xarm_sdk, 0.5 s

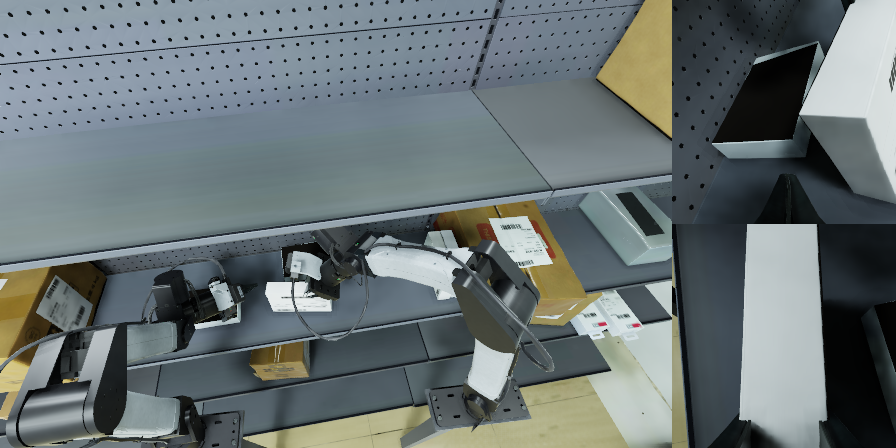R 271 43 97, 5 61 -79, 99 -12 -3, 27. L 296 184 93, 48 -82 -29, -84 -34 -43, 0. Camera -96 -7 807, 62 -4 -78, -10 -99 -2
right.set_servo_cartesian([270.5, 43.1, 96.6, -178.2, -37.8, 82.1])
right.set_gripper_position(233)
left.set_servo_cartesian([295.6, 183.5, 93.2, -124.2, -58.6, -119.5])
left.set_gripper_position(0)

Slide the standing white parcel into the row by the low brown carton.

right.set_servo_cartesian([267.9, -47.1, 116.5, -181.1, -38.1, 72.5])
right.set_gripper_position(0)
left.set_servo_cartesian([347.9, 155.4, 73.3, -146.1, -58.0, -86.5])
